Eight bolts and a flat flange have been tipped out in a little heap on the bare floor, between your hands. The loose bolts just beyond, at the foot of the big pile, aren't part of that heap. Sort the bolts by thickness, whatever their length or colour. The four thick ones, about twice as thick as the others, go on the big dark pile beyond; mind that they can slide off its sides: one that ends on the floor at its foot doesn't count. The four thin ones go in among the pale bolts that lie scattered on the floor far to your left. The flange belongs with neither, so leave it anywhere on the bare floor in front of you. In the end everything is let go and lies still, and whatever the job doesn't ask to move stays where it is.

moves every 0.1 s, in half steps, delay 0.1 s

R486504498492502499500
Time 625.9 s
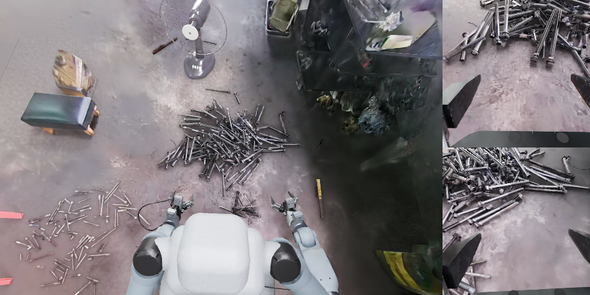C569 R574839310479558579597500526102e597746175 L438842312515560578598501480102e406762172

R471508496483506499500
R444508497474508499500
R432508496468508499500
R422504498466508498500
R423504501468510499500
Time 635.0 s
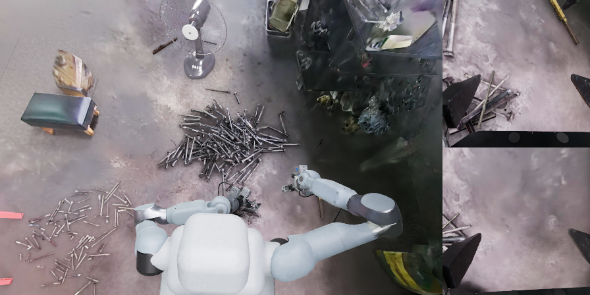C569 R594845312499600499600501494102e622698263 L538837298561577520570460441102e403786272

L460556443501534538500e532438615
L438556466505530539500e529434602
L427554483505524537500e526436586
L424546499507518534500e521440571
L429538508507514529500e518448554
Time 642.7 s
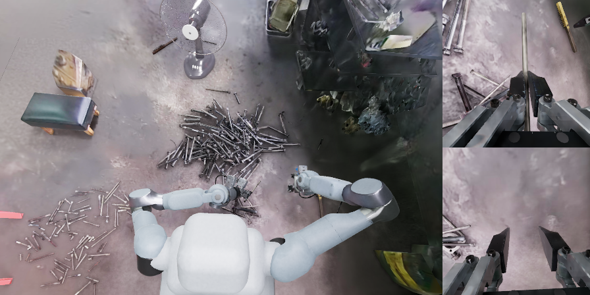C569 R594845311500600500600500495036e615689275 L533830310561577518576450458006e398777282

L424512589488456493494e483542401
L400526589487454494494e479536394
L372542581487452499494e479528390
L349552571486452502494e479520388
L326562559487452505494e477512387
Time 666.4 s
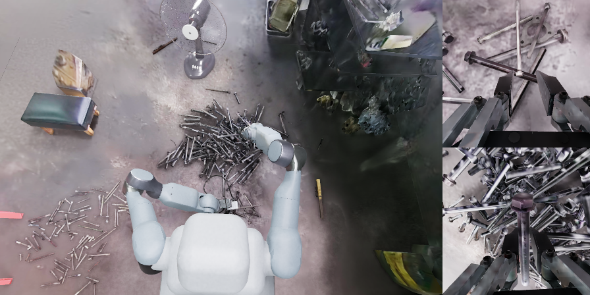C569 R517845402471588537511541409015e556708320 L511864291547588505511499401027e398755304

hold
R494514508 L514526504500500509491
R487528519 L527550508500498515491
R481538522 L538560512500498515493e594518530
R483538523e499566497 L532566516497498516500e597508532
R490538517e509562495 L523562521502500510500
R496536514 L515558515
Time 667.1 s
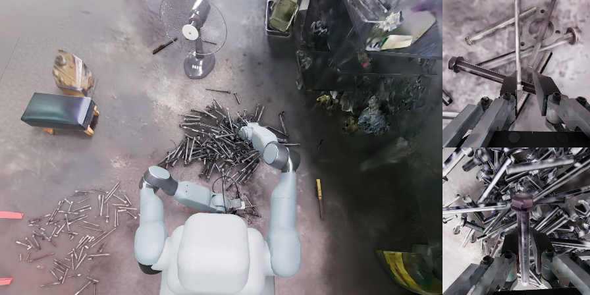C569 R513852406471589536513541410015e553718320 L518876293537593503511499401019e415760309

R504532506 L508544501e536508503
R503526503 L509530500e534498508
R499520502 L508522508
R499518502e512530492 L504522506
R500510500500500500515e516522494 L504514500500500500481
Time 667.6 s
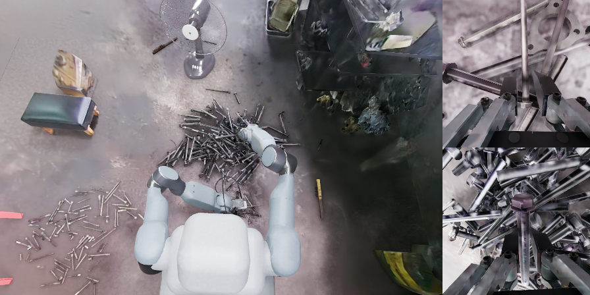C569 R513859407471589536512541410015e553727319 L521885294536593504512500401019e423762309

R502502501498504504514 L503506499498500499481
R505500502500502500513 L503500499498500499489
R507502499500502500505 L500500500500500500493
R505504498 L501500498500500500493
R506504496 L501500498500500500493
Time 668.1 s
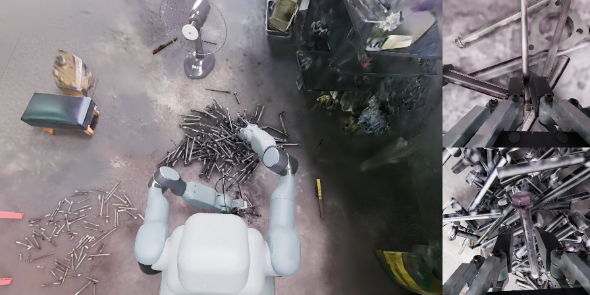C569 R513859408470588537511541410028e555728318 L521886294536593504512500401008e424762309

R505504498
R505504498
R513484490 L500482500
R519466482 L498464499
R530450481498500499508 L488434503
R536448477499500497508 L476416505e465438530
R555440474499500497506e570436485 L468400503e461420535
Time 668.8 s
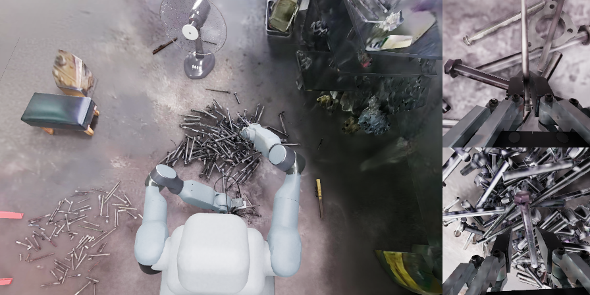C569 R516852405470588537510541409032e561720318 L518878294535594504512499401008e420757311

R565434472e578434477 L464394502
R563430475 L459394499
R556432477 L463394499e461404524
R549448478 L477410498e484406526
R541464481 L479432502
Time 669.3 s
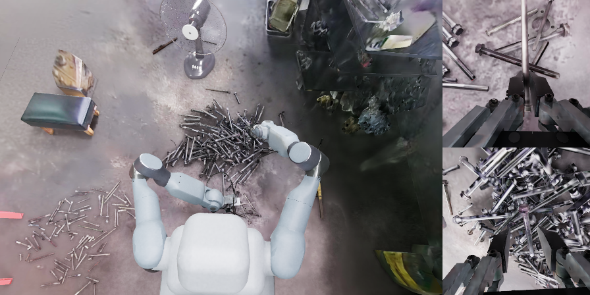C569 R530835401471588537511541410035e575705314 L509854294535594503512499401008e409739317

R520484485 L485468500
R509498489 L496488500e502480505
R504506491 Le508488506
R506506492
R505506493
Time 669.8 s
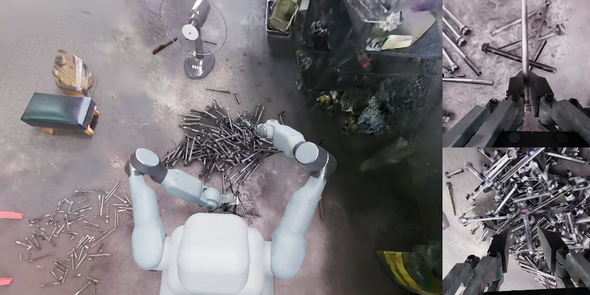C569 R533831400471588537511541410035e579701312 L506848294535594504511500401008e408730319

R505506493
R507506494
R507506494
R505506493
R505506493
R507506494
R507506494
R507506494
R505506493 L499500502e500500500
R505506493 L498500510503500499493e498498499
R504504495 L496502520505502498493e494494499
R504504495 L490504528510504498493e492490499
R504504495 L486506537512504497493e487488499
R504504495 L482506547513506495493e486484498
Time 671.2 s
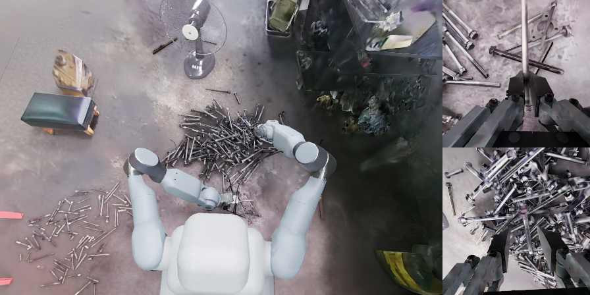C569 R533831400471588537511541410035e579701312 L506848299538592508509505401008e407728319

R504504495 L479506552515508496493e482480496
R504504495 L474506559517510496493e482478496
R503502497 L471504557519514495493e480476496
L463504558521516496493e476474494
L459504554519518497493e475472493
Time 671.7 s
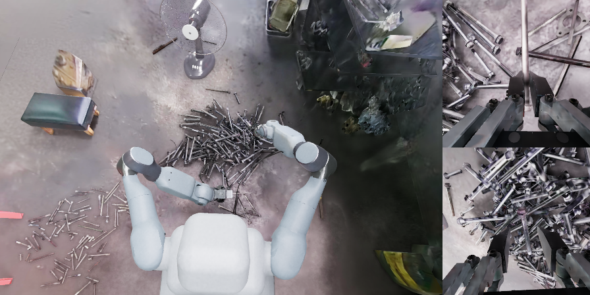C569 R534832399471588536511541409035e579701312 L502848311544588518500520402008e403723318

L456502551518522499493e474470491
L450502550520524500493e474468491
L443502540520528500493e473468488
L433506532518530504493e471468487
L426508524516532507493e470468484
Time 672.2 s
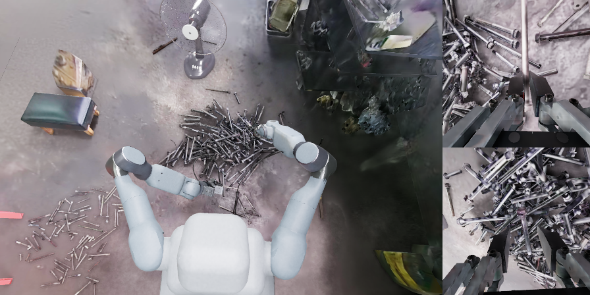C569 R534832399471589536511541409035e579701312 L491848322551583521478537410008e397715316

L419510515516536509493e470466483
L408514505513538510493e469466482
L397518496511538514493e469466480
L385520489510538517493e468468477
L374522479506540520493e468468477
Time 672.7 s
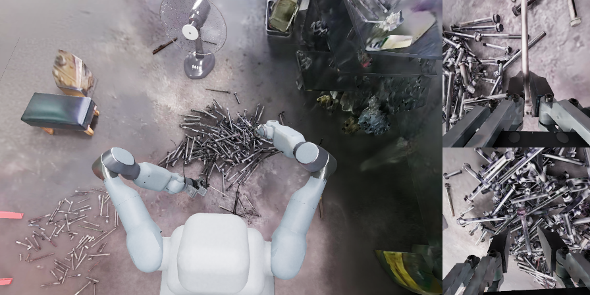C569 R534832399471589536511541409035e579701312 L471850322551585513446544429008e389707312

L362524472503542523492e469470476
L352524468501542527493e470470474
L343522464499540528493e470472474
L334520460498540530493e471474472
L324516458497540531492e471476472
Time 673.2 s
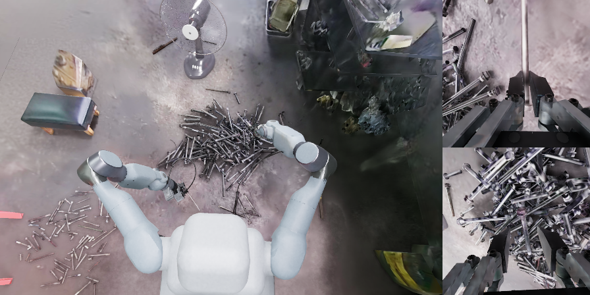C569 R534832399471589536511541409035e579701312 L437855313535594497414530458008e382700305

L321510456494538533492e474478471
L318504457492536534493e475480472
L317498459492534534492e475482472
L321490460492534534492e475482472
L325484460490532533493e477484472
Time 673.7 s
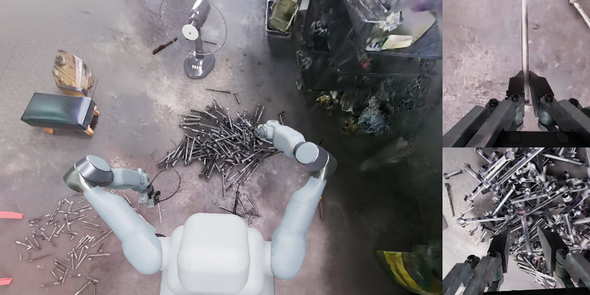C569 R534832399471589536511541409035e579701312 L393857301504599484400502491008e375695299

L334478464490530533492e479486473
L340474467491528531492e481488474
L353470470490526528492e483490475
L363468473490522528493e484492478
L378468479491520526493e485494480
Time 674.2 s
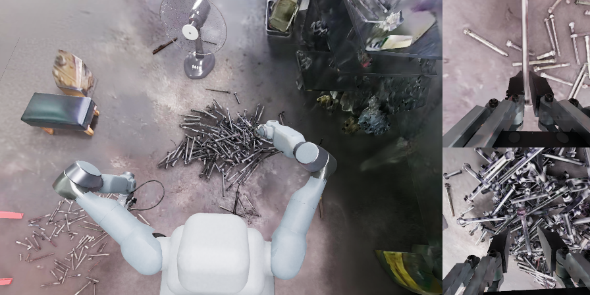C569 R534832399471589536511541409035e579701312 L354851292473593477405477519008e371692292

L392468483492520523492e487494481
L407470488494518519492e488494482
L422472488495514517492e491496485
L439478490496510514492e493498490
L455484493498506510492e494498493
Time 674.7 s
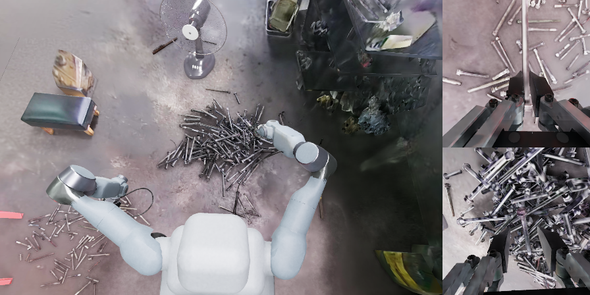C569 R534832399471589536511541409035e579701312 L331843288454586478414463536008e368690288

L471490496498504505493e496500494
L485494500e497500497
L493498501
L496500500
L496500500
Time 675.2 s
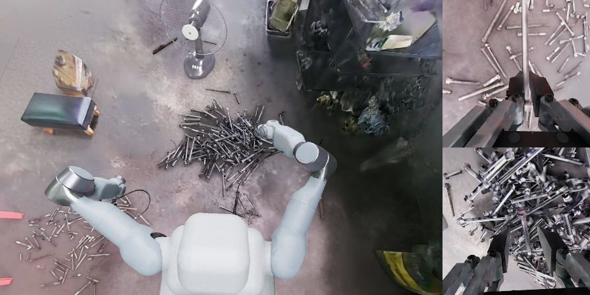C569 R534832399471589536511541409035e579701312 L327842287450584478416461539008e367690287

L496500500
L496500500
L496500500
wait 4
R494500499501502503500e500502500
R480504496499504508500e500504500
R461506489498508514500e502508501
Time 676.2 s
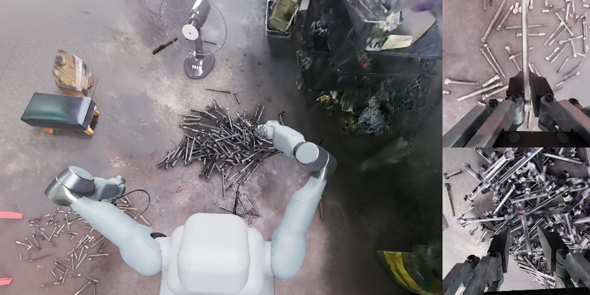C569 R533832399470588536510541409035e579701312 L326842287450584478417461538008e367690287

R440508482499510522500e502512501
R423510477498514530500e502516501
R414512471494520533500e501520503
R413510468493526536500e502524501
R410508467492530538500e502526501
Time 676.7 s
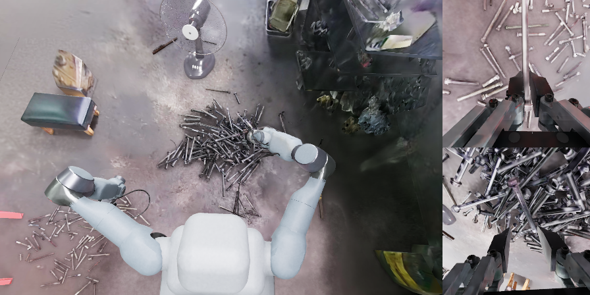C569 R517834394457581540487538408035e579705312 L326842287450584478417461538008e367690287

R418510464489536539500e502528501
R425512462487540540500e502530501
R437518459484546537500e503534499
R455526454479550532500e504534500
R465532445476552529500e503534497
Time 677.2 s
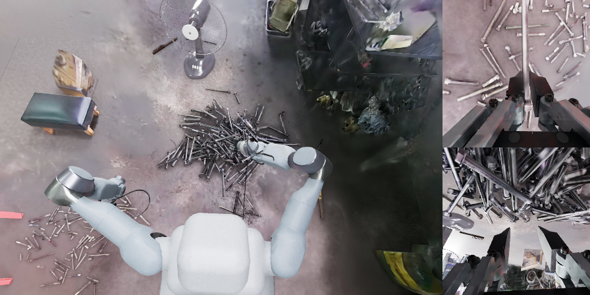C569 R501837386449570550444517419035e580712312 L326842287450584478417461538008e367690287

R484542438472554523500e503536497
R494554423468556519500e503536497
R505560408466556513500e502536496
R513566390462554507500e502534496
R521568374459552504500e502534495
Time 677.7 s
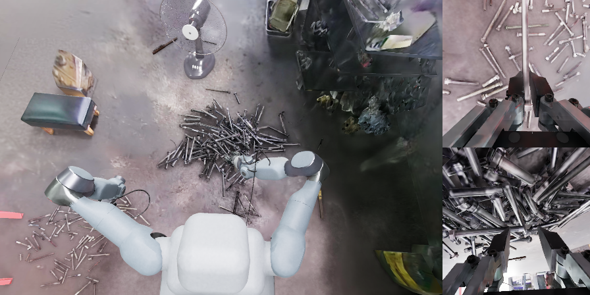C569 R500850369465577554410489457035e581720311 L326842287450584478417461538008e367690287

R525564360457548499500e503532493
R526558347457542494500e503532493
R523546344458538492500e502528495
R522536341457534490500e502526495
R519524349459528489500e502524495
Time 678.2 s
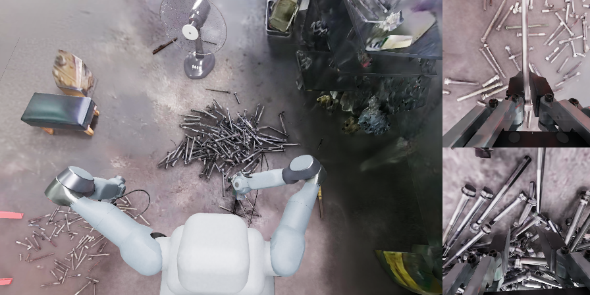C569 R509865332488595530401486502035e581727310 L326842287450584478417461538008e367690287

R516512360465522491500e502522495
R515506377469518491500e502518495
R512500398474514491500e502514496
R505496428481510494500e499512497
R501496459490506498500e501506498
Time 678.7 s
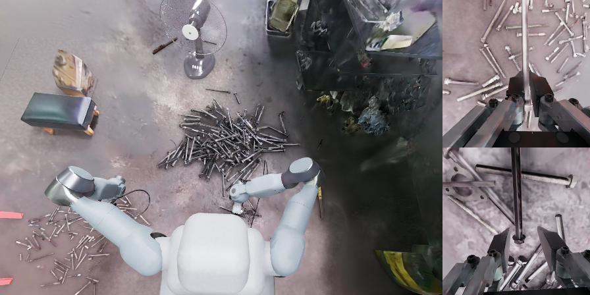C569 R513867301500600503402499521035e582732309 L326842287450584478417461538008e367690287

R500498485e500504500
R500500496
hold
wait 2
R499518502 L488520503496506498492
R500536504 L474540508493514497492
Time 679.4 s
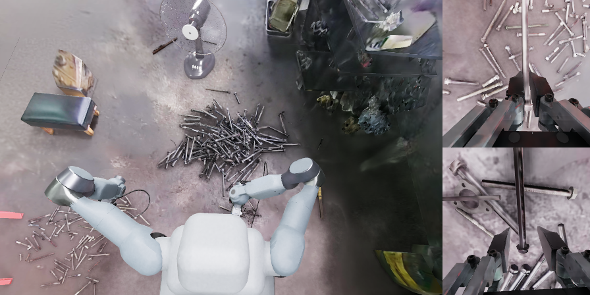C569 R513867297500600501403500523035e582732308 L326842287450584478417461539008e367690287

R499548506 L467556511492518494493
R502548505 L463562514490518493492e498562514
R503532503 L473542512493512497492e494546504
R501528503 L473542512493512497492
R498530504 L472554514490516493492
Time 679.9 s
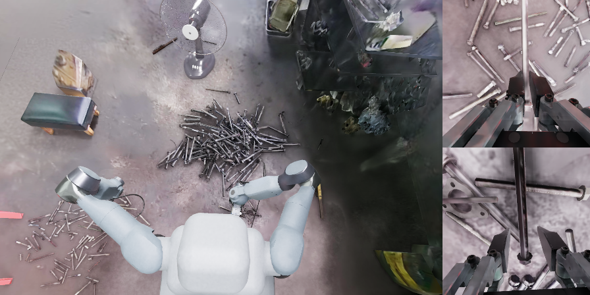C569 R514876298500600500403500524035e579738308 L319854290451584478422468554008e367703291

R499524502 L475540513493512497492
R501522503 L470540513495514498492e502546505
R499526502 L469554515492518494492e504560506
R500522500 L476542509493512495492
R500520500 L473542512493512497492
